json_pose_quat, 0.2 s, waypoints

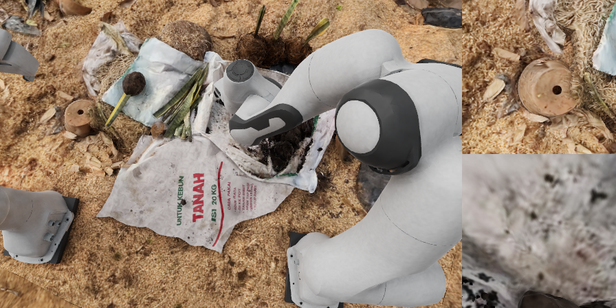R 413 -127 53, 0 0 -100, 70 72 0, 50. L 325 443 317, -3 0 -100, 2 -100 0, 78. Camera 40 -158 923, 26 4 -96, 15 -99 0
{"right": {"position": [0.413, -0.127, 0.053], "rotation": [0.000, -0.375, -0.927, 0.002], "gripper": 0.050}, "left": {"position": [0.325, 0.443, 0.317], "rotation": [0.001, 1.000, 0.009, -0.016], "gripper": 0.078}}

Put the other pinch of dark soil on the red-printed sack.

{"right": {"position": [0.416, -0.121, 0.043], "rotation": [0.003, -0.374, -0.927, -0.001], "gripper": 0.046}}
